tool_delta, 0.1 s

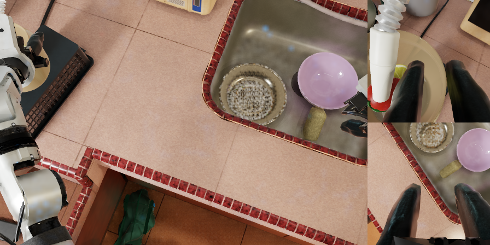R 306 748 259, -29 87 39, 82 1 58, 32. L -288 737 409, -1 55 84, 98 -14 11, 20. Camera 922, 0 95 32, 100 0 0

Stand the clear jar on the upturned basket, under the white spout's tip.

R500500500500500500500 L510505492498502500501
